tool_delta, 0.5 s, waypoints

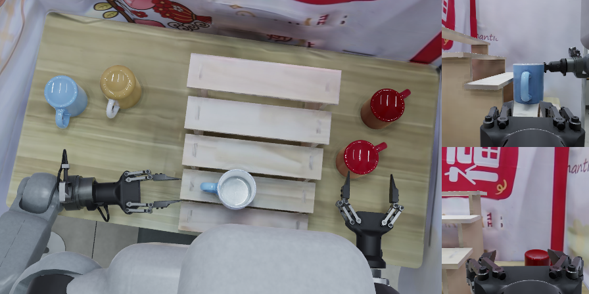R 312 1144 124, 8 8 99, 100 0 -8, 89. L -96 1182 96, 100 0 5, 5 -1 -100, 46. Camera 1320, 0 99 16, 100 0 0

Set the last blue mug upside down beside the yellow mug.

R500500500500500500501 L497507569496500500501
